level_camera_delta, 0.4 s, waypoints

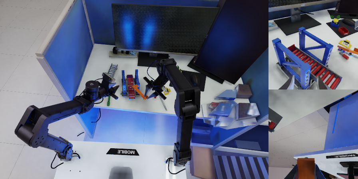R 96 798 488, -52 82 -25, 67 20 -71, 17. L -86 760 539, 65 31 69, 74 -5 -67, 25. Camera 946, 2 83 56, 100 -3 0

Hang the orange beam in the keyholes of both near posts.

R413457504472543527485 L505465486448457479501
